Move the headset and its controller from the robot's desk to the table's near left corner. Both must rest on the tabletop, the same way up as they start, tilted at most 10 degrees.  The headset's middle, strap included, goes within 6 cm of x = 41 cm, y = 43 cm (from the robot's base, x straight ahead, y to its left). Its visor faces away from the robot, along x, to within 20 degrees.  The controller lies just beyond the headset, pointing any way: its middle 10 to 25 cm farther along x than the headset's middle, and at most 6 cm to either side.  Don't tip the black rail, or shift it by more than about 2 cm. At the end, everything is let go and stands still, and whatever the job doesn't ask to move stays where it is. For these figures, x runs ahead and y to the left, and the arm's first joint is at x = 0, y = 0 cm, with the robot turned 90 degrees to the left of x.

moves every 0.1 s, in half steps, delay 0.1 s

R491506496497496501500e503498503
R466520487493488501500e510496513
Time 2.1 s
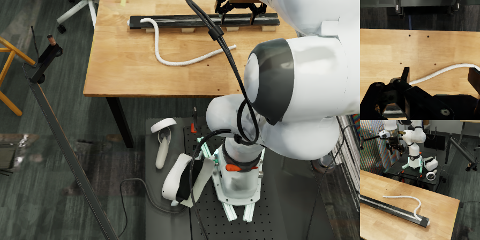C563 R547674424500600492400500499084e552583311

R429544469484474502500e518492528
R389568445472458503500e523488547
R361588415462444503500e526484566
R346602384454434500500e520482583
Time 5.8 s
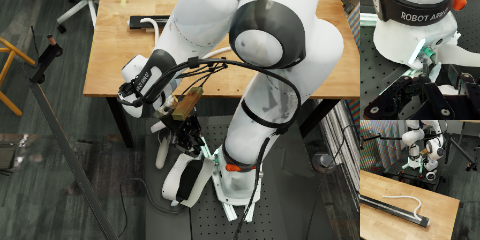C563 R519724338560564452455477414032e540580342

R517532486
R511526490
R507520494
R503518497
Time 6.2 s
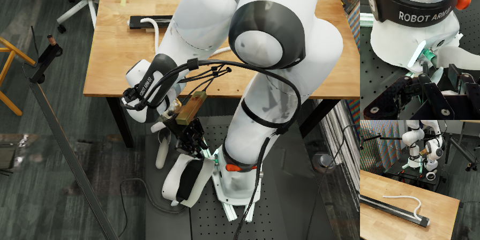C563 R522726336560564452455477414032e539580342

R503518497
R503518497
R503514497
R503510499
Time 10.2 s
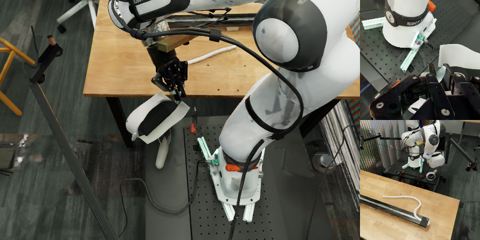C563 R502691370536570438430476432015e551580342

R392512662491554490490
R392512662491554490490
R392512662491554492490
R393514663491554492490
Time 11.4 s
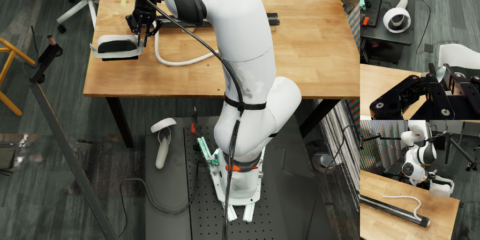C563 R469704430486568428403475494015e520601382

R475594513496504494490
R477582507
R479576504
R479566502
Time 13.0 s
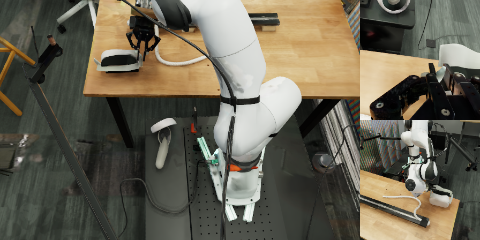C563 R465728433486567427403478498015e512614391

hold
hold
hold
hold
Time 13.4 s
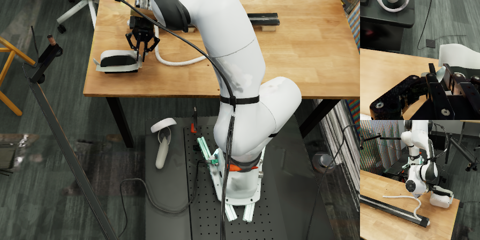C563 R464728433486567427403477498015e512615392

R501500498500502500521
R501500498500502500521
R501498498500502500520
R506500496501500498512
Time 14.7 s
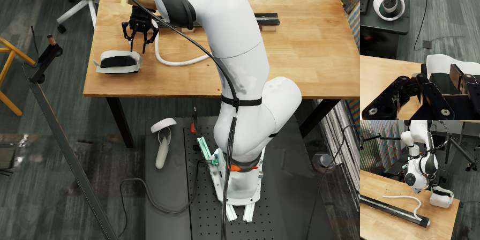C563 R463717433485567427403475498037e515609388

R546466326545516467506
R552496302548518464511
R560510293550520465506
R567514293549520467512
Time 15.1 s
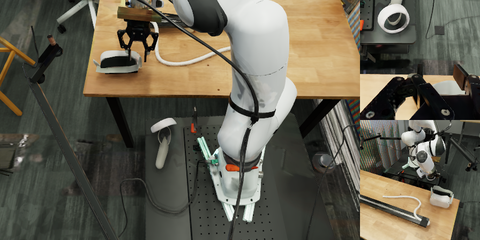C563 R466709413494583445400493501049e526589365

R565512302552520471507
R561508311551520472512
R557508320552520475506
R553520329552520477509
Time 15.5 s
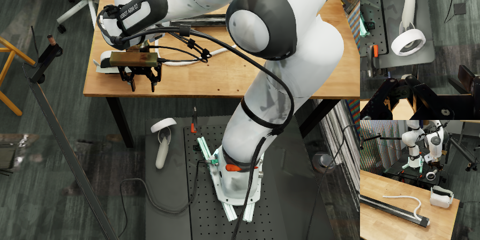C563 R472712387506593463401509508060e543580346

R552532337551520479500
R544550360543516482505
R536562383537514486500
R524560421526510492500
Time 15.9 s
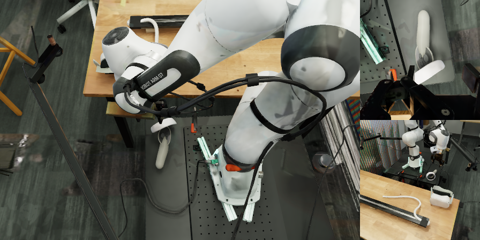C563 R479718358518598487404520520070e556580332

R513552447518508495500
R503532473510506498500
R496520489505504498500
R493510497
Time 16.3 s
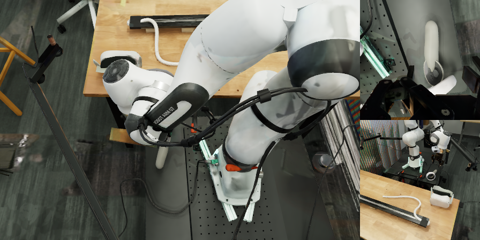C563 R483725349521598495405521525071e555580330

R492506499
R492504499
R492502499
R492502499
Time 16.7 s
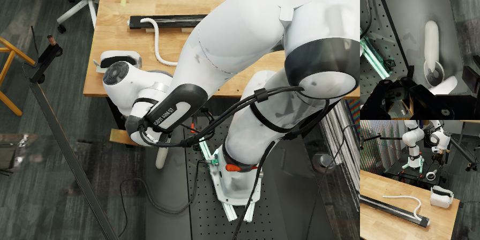C563 R483725349521598495406521526071e554580330

R493500497
R495500498
R496500498
hold
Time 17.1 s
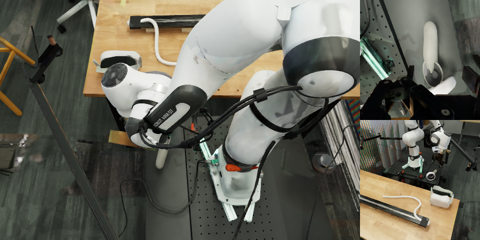C563 R482726349521598496406521526071e553580331

hold
hold
hold
hold
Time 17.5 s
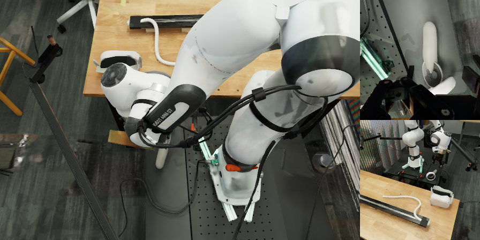C563 R482726349521598496406521526071e552580331

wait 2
R504516500
R508532497
R511558494500502500500
R519580491
R524592491
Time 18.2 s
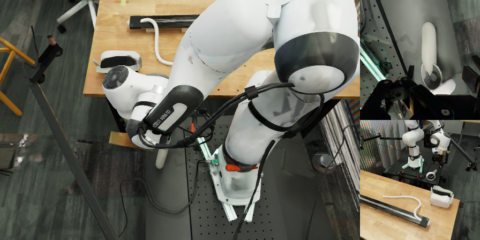C563 R482730349520598496406521526071e549580333

R525598489501504498500
R522592490
R520584494
R517568496
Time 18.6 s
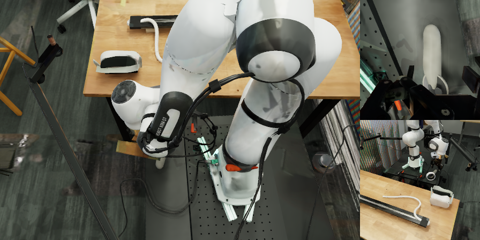C563 R485742348520598497406520527071e536581338

R514554498
R511544500
R508536501
R505524504
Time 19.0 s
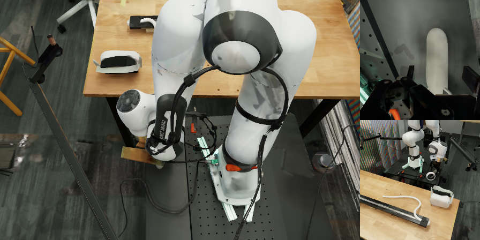C563 R487750347521598497406521527071e525584343

R500514504
R498506504
R498502504
R498500504
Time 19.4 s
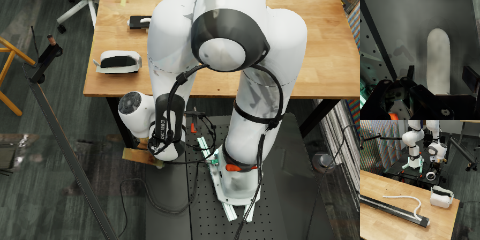C563 R487753347521598496406522527071e522585345

R500500504
R500500504
hold
hold
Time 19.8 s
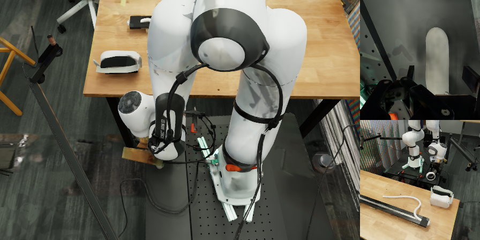C563 R487753347521598496406521528071e522585345

hold
R502500496
R502500496
R502500496
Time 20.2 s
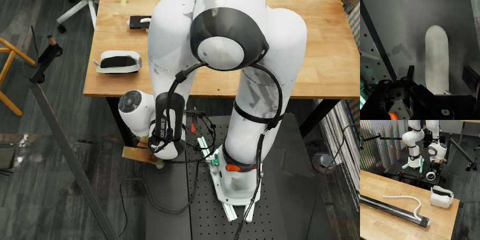C563 R487753348521598496406521528071e522585346

hold
hold
hold
hold
R503500499500500500460
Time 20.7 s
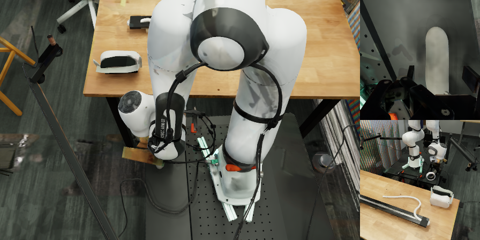C563 R487753347521598496406521528071e522585346

R503500499500500500460
R500500500500500500460
R500500500500500500460
R500500500500500500460
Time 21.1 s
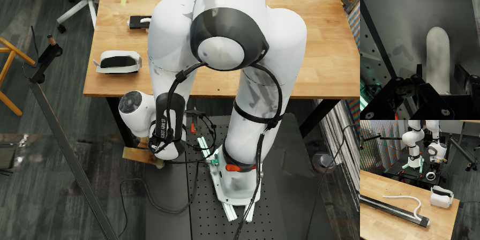C563 R487753347521598496406521528045e522585346

R500500500500500500460
R500500500500500500460
R500500500500500500460
hold
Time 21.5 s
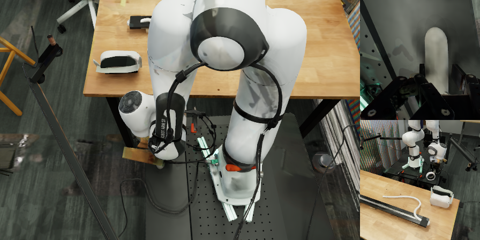C563 R487753347521598496406521528042e522585345

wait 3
R498480505
R496462509
R489424521
R486386533
R474354563502486501490
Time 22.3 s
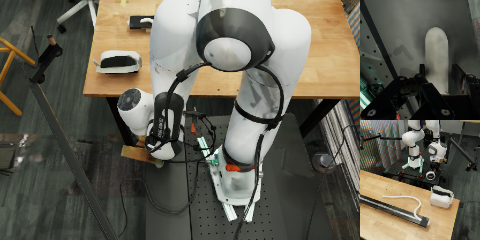C563 R487751347521598495407522530041e524584345

R468334587501478503490
R465342615501468503490
R463358634498460504490
R462380647497454501490
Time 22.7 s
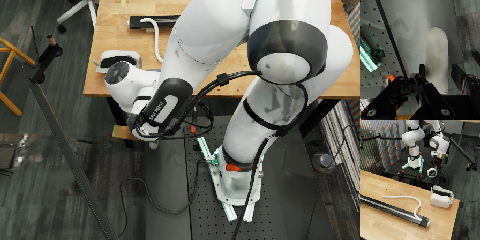C563 R481731360521598499405521521041e543580336

R460400655496450498490
R458418661495448496490
R454430663495448496490
R451448666493448495490
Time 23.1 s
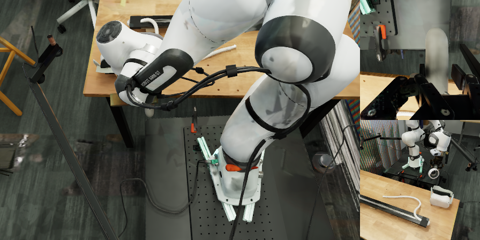C563 R476716384519598505402519499041e548579336

R449462670494450493490
R448476674494450493490
R446484677494452493490
R444492681494452493490
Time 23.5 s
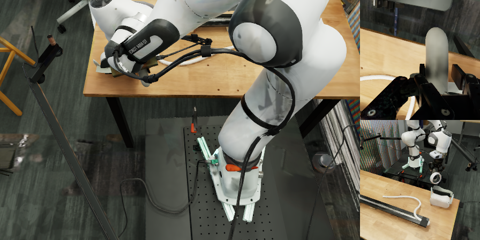C563 R470710405517598509404519480041e542580343

R444498683494452493490
R443500685496452494490
R440502686496454494490
R439504687498454495490
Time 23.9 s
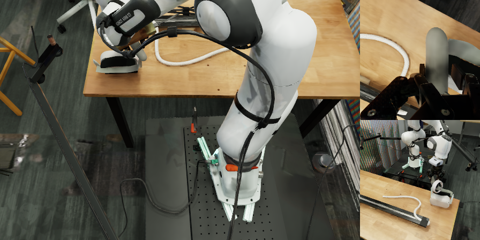C563 R464709431516598512411519460041e532584355

R438504687498454495490
R435528679498454495490
R432548669496456494490
R435588622496466494490
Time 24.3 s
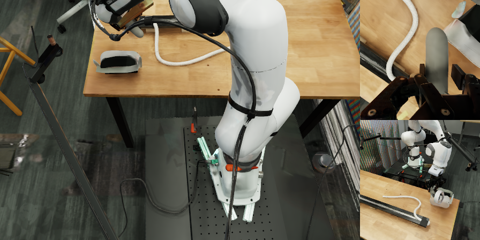C563 R457710457514598516421521442041e522592369

R436620581495476496490
R440626541495484498490
R445618522496488498490
R456590511497490501490
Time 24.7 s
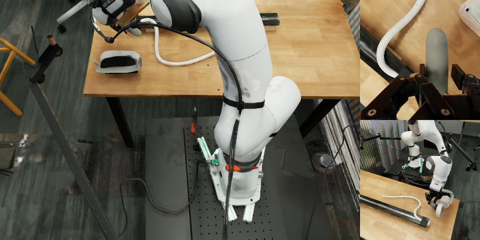C563 R451728472514598516429522433041e512606382

R464566508499492502490
R473548506500494500490
R479542504
R481542503
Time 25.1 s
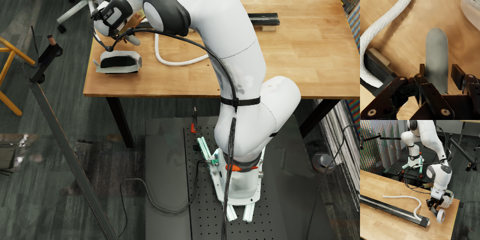C563 R449740473514598516430521432041e507613386

R481546503
R483540504
R482534505
R483526508
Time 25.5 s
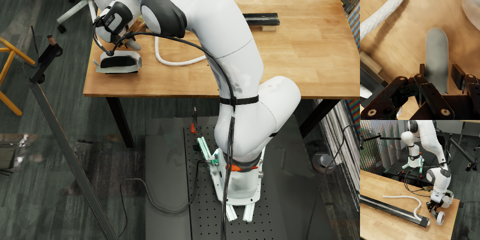C563 R449748472514598515430520431041e505617388

R483520508
R485510509
R485502509
R485496509
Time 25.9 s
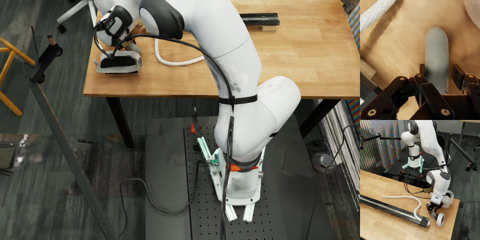C563 R449752472514598515431520431041e504620390

R486494507
R486494507
R487494505
R488496503
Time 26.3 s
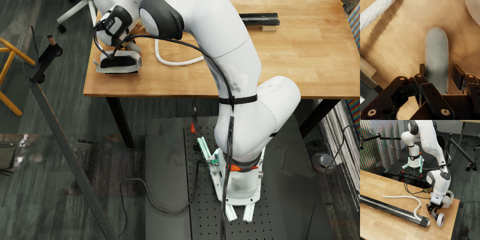C563 R448752472514598515431521431041e504620389

R491498500
R496500500
hold
R504500500
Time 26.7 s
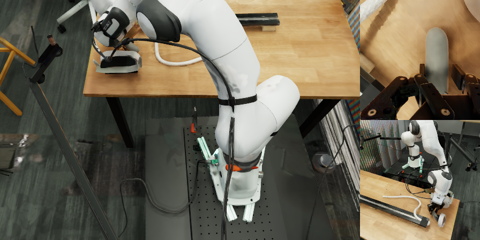C563 R446752473514598517431522431041e503621389

R504498500
R503498497
hold
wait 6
R501498498499498502526
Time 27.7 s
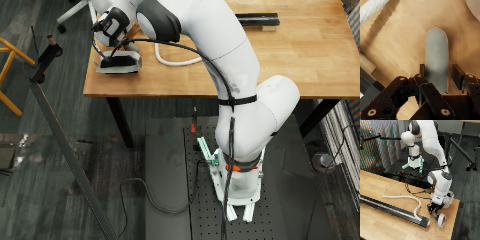C563 R447752473514598517431522431041e502621389

R501496498499498502526
R501496498499498502526
R501496498499500502519
R498482495499500502510
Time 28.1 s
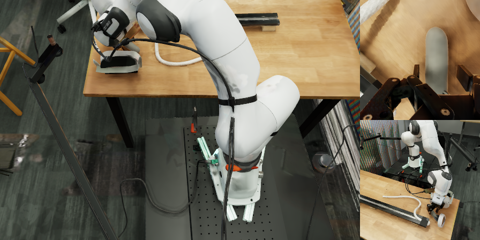C563 R447752473514598517431522430061e503621389

R497468492
R497438488
R499414482
R507394484498500499508
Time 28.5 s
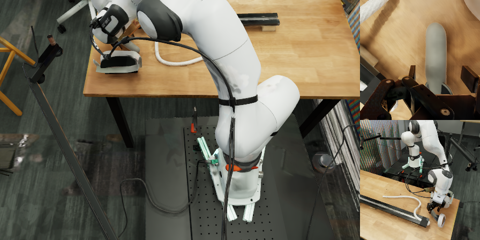C563 R445747474513598517431521431067e504618387

R514382482498500499508
R522384484498500499512
R524392484498500499506
R524416484498500499507
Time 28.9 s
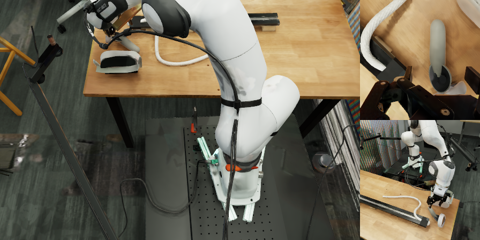C563 R445729474513598517431521430079e507610383

R523440488
R520470489
R517492492
R514504493
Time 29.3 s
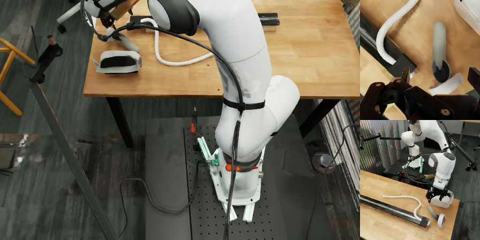C563 R447719473513598517432521430083e511605380

R511508494
R509506495
R508506497
R507504499
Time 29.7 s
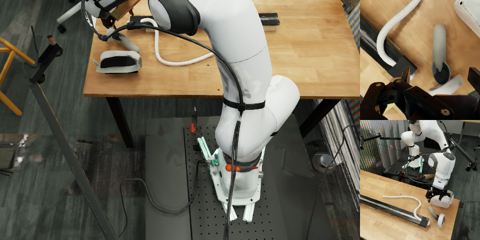C563 R448719472513598516432521430083e511604380

R504502500
hold
hold
hold
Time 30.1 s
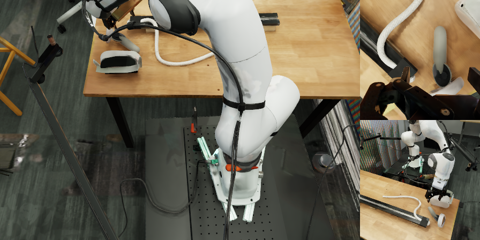C563 R449720472514598516431521430083e511604380

hold
hold
hold
hold
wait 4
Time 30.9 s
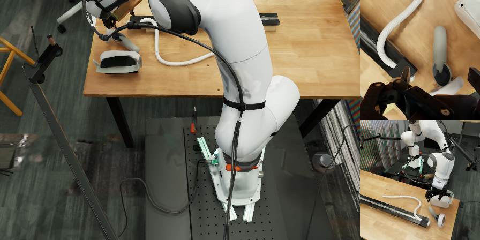C563 R448719472513598516431521430083e511604380

hold
hold
hold
hold
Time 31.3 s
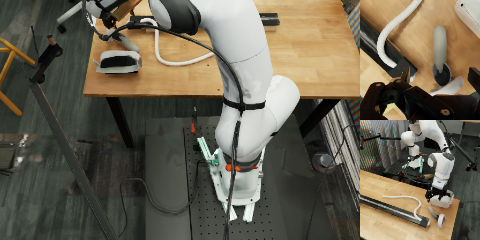C563 R448719472513598516431521430083e511604380

hold
hold
hold
hold
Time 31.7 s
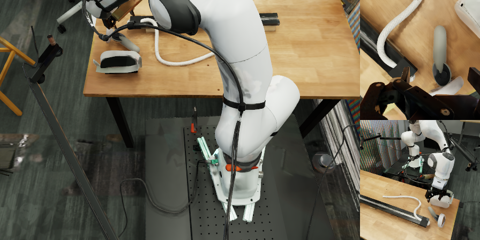C563 R448719472513598516431521430083e511604380

done
